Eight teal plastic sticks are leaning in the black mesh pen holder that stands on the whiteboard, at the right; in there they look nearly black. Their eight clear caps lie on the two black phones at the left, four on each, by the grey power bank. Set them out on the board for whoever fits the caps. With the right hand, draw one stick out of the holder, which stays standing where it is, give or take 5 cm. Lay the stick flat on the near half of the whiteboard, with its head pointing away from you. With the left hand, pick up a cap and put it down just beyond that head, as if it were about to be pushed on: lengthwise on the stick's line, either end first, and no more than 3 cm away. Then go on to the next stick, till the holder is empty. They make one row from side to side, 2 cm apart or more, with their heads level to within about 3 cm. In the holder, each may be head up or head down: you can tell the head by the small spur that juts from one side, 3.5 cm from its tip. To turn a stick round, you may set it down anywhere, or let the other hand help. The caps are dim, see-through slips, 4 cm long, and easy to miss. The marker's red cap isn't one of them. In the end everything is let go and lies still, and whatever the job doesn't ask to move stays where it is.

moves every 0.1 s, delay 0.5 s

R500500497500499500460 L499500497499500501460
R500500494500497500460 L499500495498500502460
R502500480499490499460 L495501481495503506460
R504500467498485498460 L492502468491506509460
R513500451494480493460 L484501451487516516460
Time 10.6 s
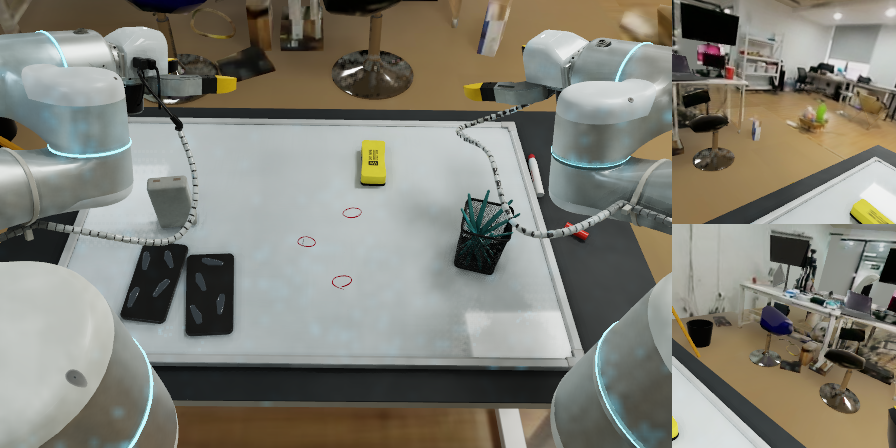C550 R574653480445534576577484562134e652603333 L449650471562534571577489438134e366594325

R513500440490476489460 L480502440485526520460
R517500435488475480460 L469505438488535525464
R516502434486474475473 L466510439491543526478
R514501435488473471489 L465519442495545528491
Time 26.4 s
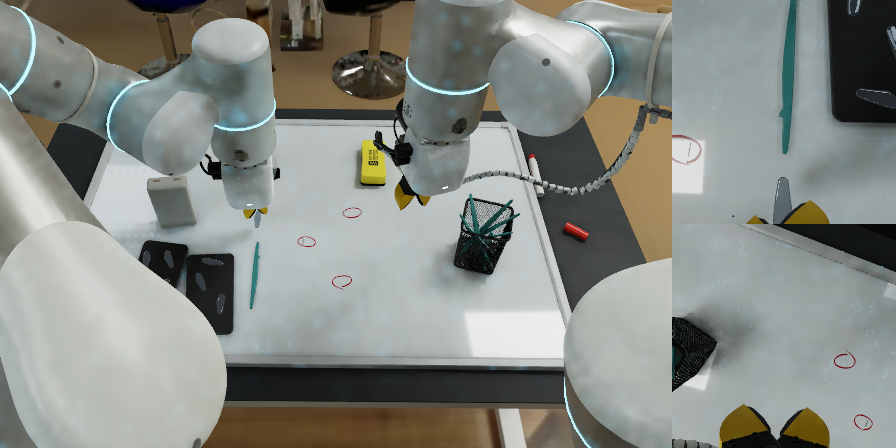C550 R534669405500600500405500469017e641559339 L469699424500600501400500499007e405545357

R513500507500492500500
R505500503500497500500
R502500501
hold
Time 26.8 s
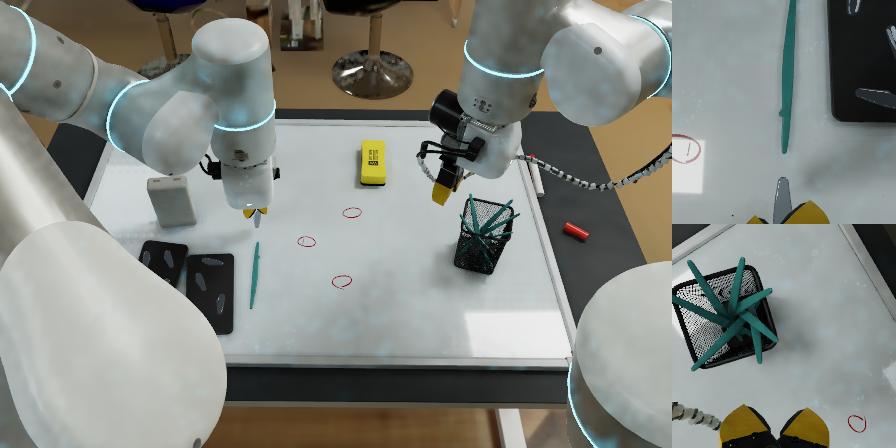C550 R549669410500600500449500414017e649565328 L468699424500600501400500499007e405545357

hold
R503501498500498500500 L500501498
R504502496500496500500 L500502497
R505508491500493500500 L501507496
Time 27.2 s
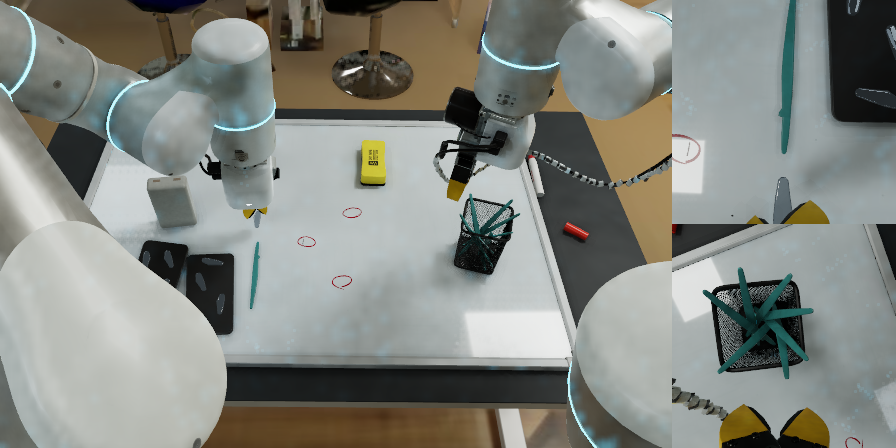C550 R553669412500600500460500408017e649564326 L468699424500600501400500499007e405545357

R505513488500490500500 L501512496
R504517490500493500500 L501515497
R502518495 L500515498
R500515497 L500511499
R499511498 L500507499
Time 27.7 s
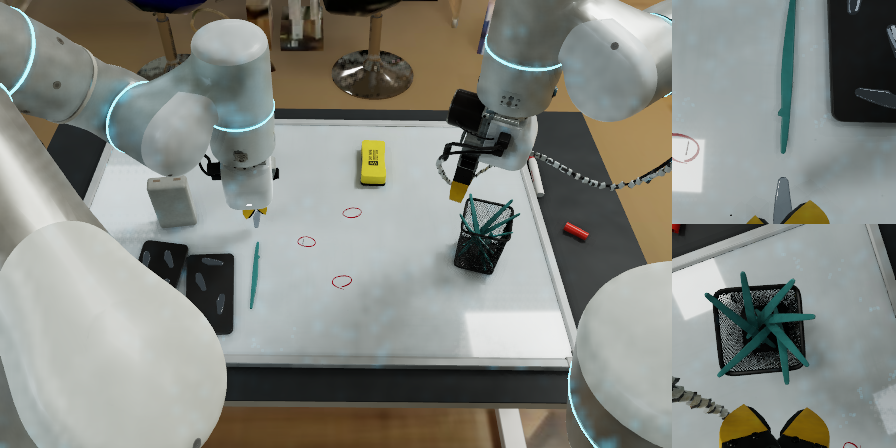C550 R554670412500600500464500407017e650565325 L468699424500600501400500499007e405545357

R500505499 L501503500
R501502500
hold
hold
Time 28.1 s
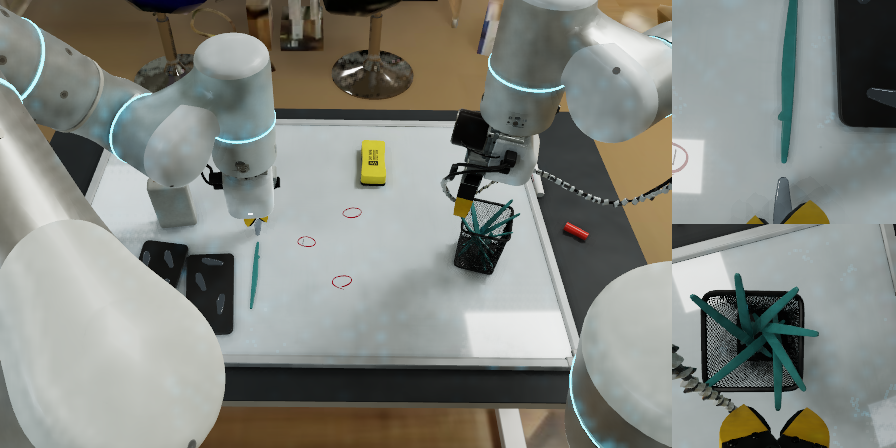C550 R556676409500600500472500404017e651568323 L468704423500600501400500499007e406547360

hold
hold
hold
hold
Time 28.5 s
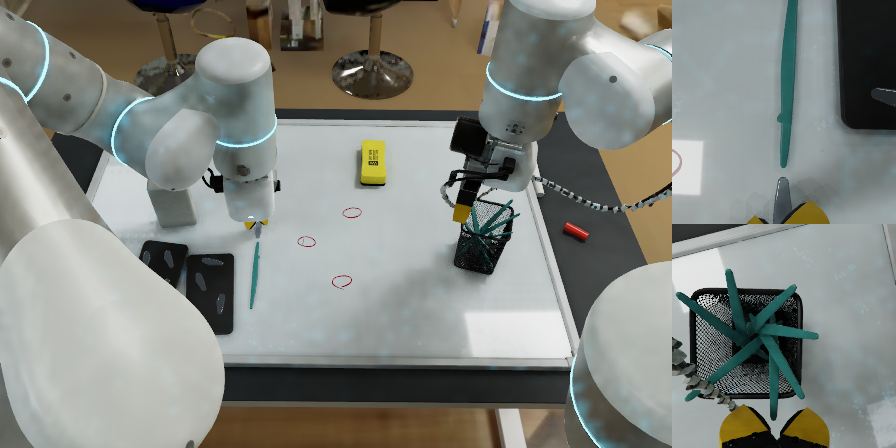C550 R556678408500600500472500404017e652569324 L468706423500600501400500499007e407548361

R500500500500500500484 L500500500500500500517
R500500500500500500483 L500499500500500500517
R500500500500500500494 L500497500500500500513
R500500500500500500494 L500495500
R499497500500500500495 L498485499
R498494500 L496476498
R494485502 L485472496
R489478503 L475473492501498499500
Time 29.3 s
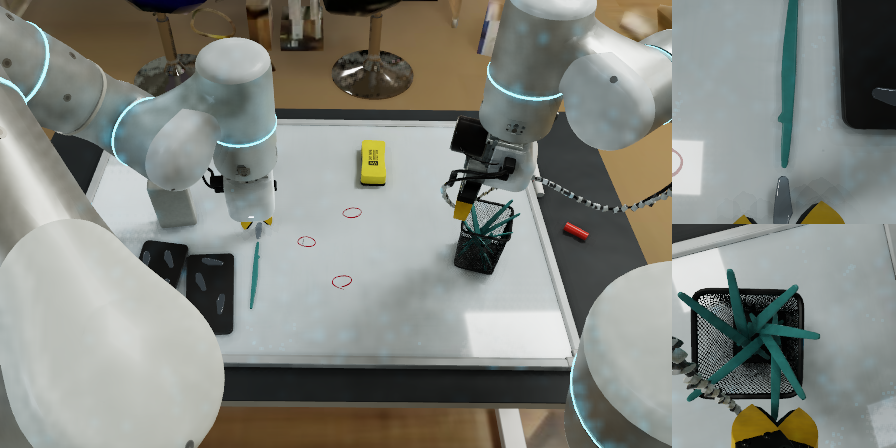C550 R556678408500600500472500404006e652569324 L469706423500600501400500499022e406548360

R483467506 L457482484500495500500
R478460506 L445490479500495500500
R476453508 L437496475500495500500
R477450509 L434498473499494501500
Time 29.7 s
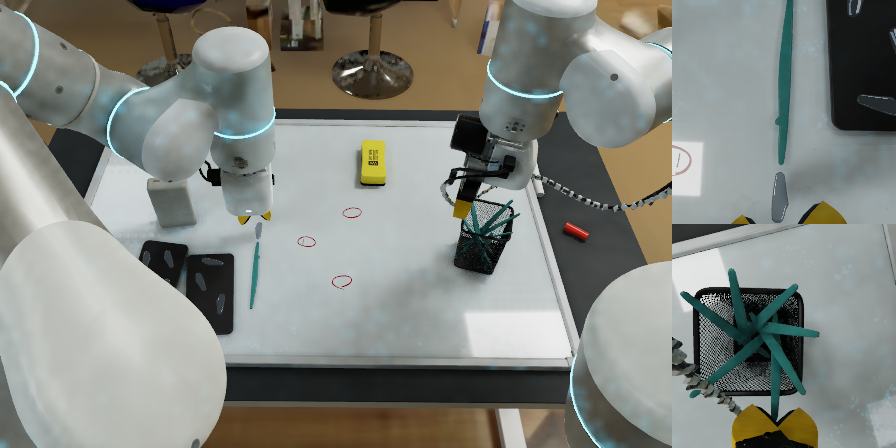C550 R556677409500600500472500404006e652569324 L468701423500600500400500500023e405546358

R481453508 L435499473499494501500
R486458508e488476501 L438499475500494500500
R492471505e491482499 L448499478500494500500
R498482503 L458499482500495500500
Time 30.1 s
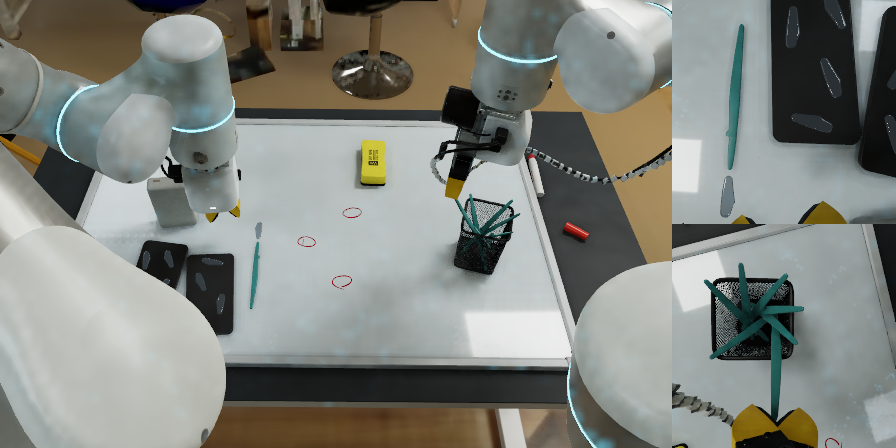C550 R550664410500600499471499404006e649562326 L453694417501600501400501497023e397540344

R500492500 L476498489
R500496500 L487499493
L496499497
hold
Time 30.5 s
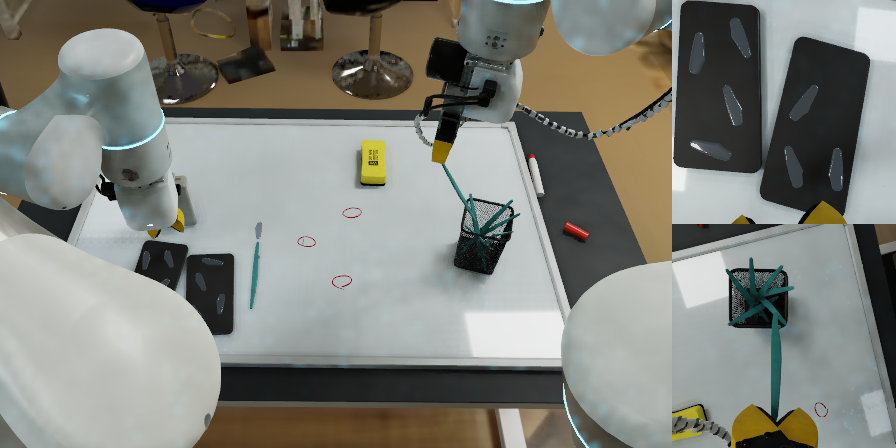C550 R543648412500600499472499404006e645555328 L430694408500600500400500491023e388537329

hold
hold
hold
hold
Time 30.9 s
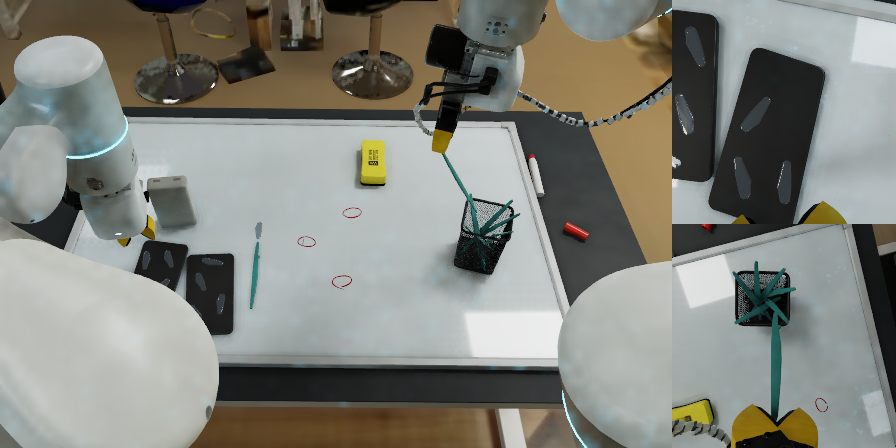C550 R543645412500600500472500404006e644553327 L421694404500600500401500488023e385537322

hold
R499500500500502500495 L499501500
R497500500500504500495 L499502501
R492500500500514500495 L499507501
R486500500500524501495 L498511502
R479501499500534500495 L499516501
R474502498500542500495 L499519501
R471503496500543500495 L500518500
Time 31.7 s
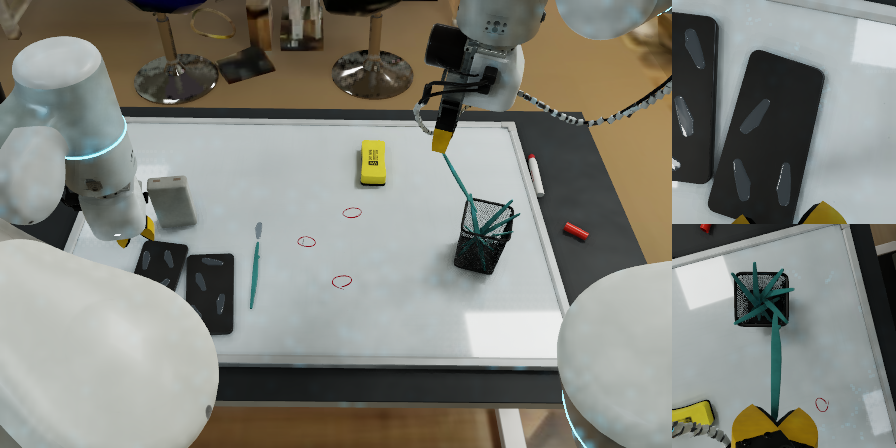C550 R543645412500600500470500405006e643552327 L421694404500600500401500488023e384537322

R471503496499544500495e468470518 L499516499
R470502496499544499495e462467520 L499510500
R471503497500544499495 L499506500
R469502498500544500495 L500503501
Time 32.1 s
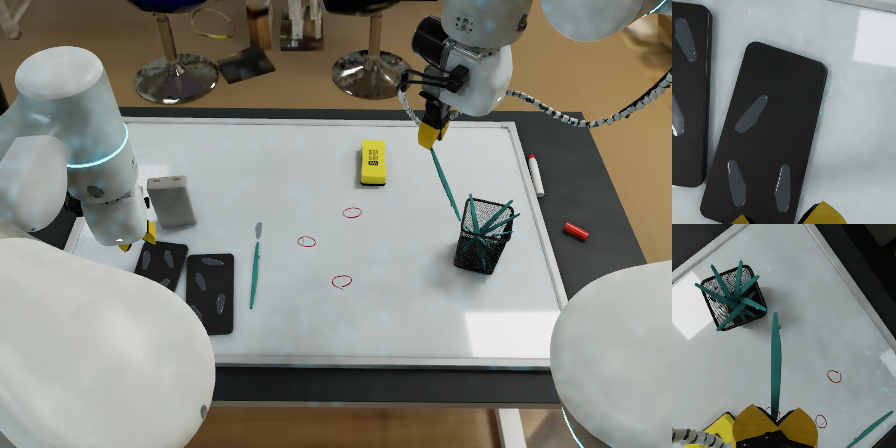C550 R538644414499600500431500428006e639547329 L420698404500600501401501488023e383540324

R470502498499545500495 L500502501
R470502500500545499495
R470501501500545499495
R470501501500545500495
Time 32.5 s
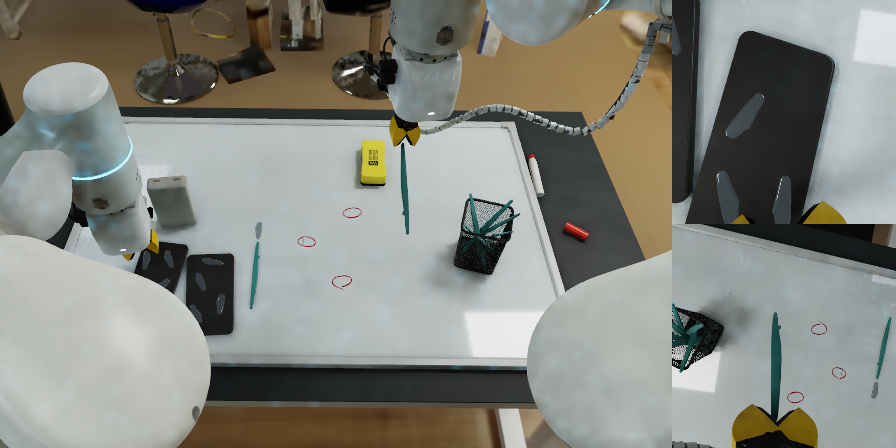C550 R529644413499600500402500481006e629537335 L420703404500600500401500488023e383543327

R470500503501545500495
R471500503501546500495e467499522
R471500504500546500495e473505523
R468500505500545501495
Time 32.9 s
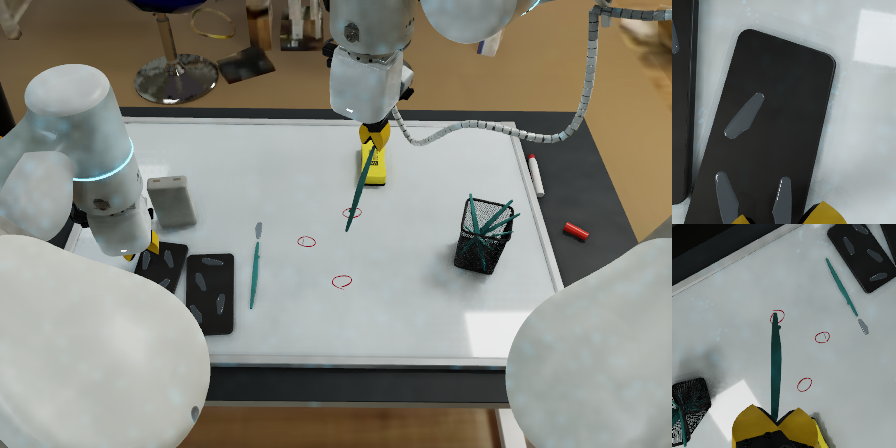C550 R516644412500600500418500558006e610526343 L420704404500600500401500488023e383543328

R470501505501546500495
R472508504501546500495e471504516
R473515504500546500495e477510520
R471530503499546500495
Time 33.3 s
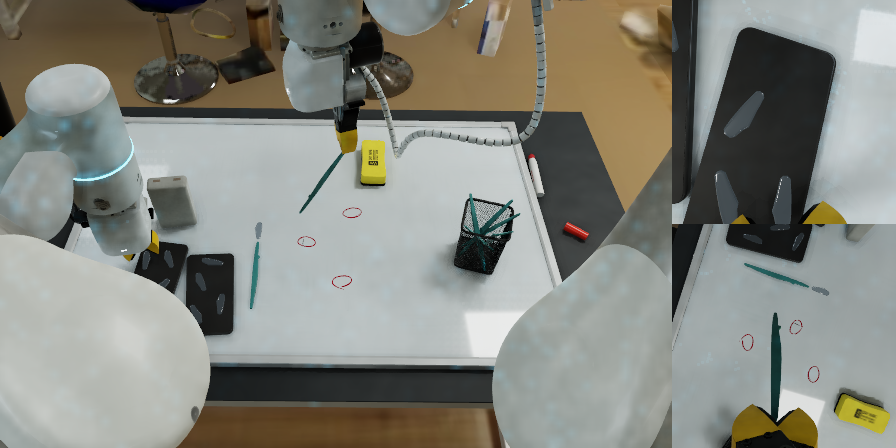C550 R506645412501600500476500597006e593521349 L420704404500600500401500488023e383544328

R472542503499546499495
R474551499494545496495e486542544
R474555496489544495495e486551547
R474548485487536498495
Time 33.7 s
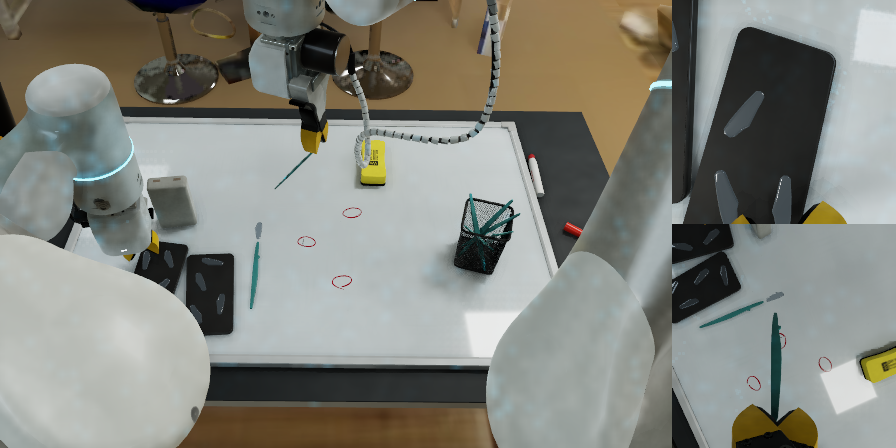C550 R495646412500600500546500589006e581522356 L420704404500600500401500488023e383544328

R480542472487530499495
R492536461492518499495
R499533454497508499495e514521512
R502535451498502499495e517525513
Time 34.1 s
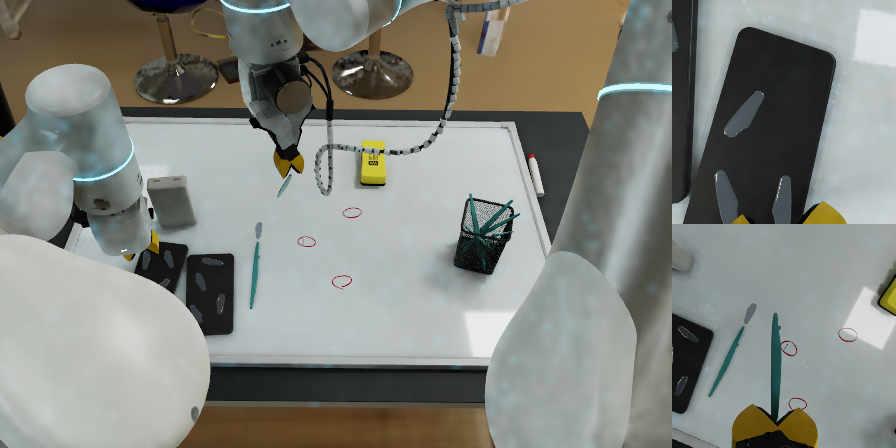C550 R486659412503600497589499545006e574530366 L420704404500600500401500488023e383544328

R501540454
R504547461
R504549466e497531516
R504544477e500534517
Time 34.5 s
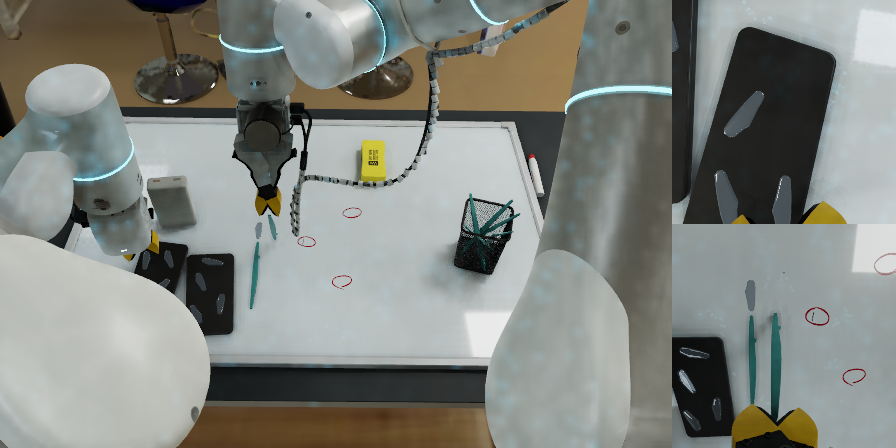C550 R477676402500598482600500502006e570542376 L420704404500600500401500488023e383544328

R501538484
R502525494
R502514497
R500506500e508513504
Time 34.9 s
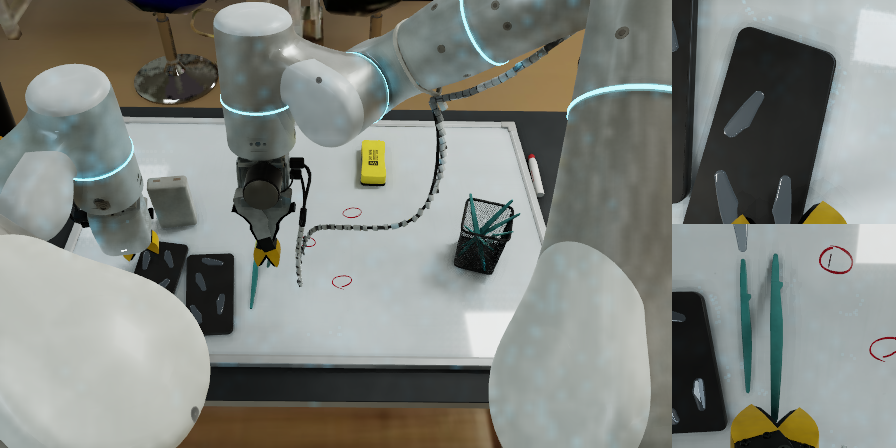C550 R477688389499598481600501501007e573549380 L420704404500600500401500488023e383544328

R500503500e509512503
R499502500
R502503500
hold
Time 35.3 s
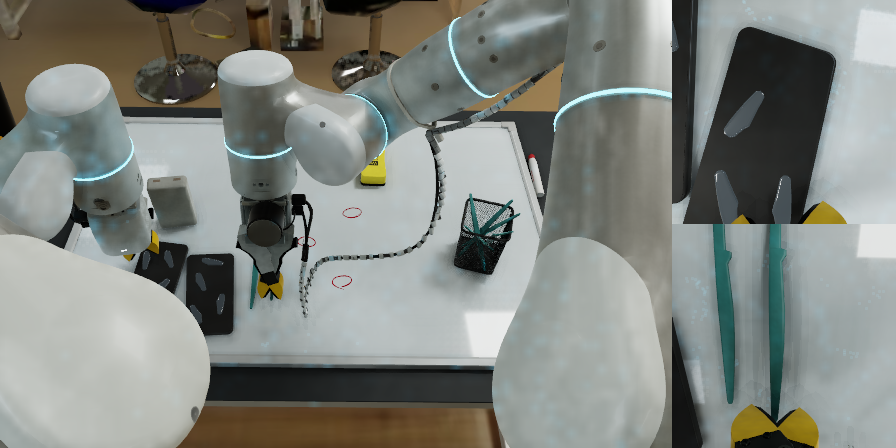C550 R478702382500598480600500502007e572559385 L420704404500600500401500488023e383544328

hold
hold
R500500499500500500514 L500500500500499500477
R500500499500500500511 L500499500500499500477
